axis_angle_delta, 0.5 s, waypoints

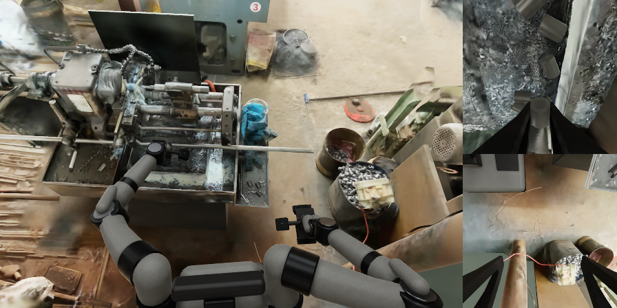R 216 -292 144, 13 7 -99, 99 0 13, 89. L 539 236 97, 0 11 -99, -100 8 1, 20. Camera -38 -24 1223, 47 -3 -88, -6 -100 0

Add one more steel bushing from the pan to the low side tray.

right position: 0.0 0.0 0.0; rotation: 0.26 0.52 -0.81 0.1; gripper: 8.9
left position: -2.3 -6.4 4.4; rotation: -0.37 0.93 -0.07 0.2; gripper: 0.0
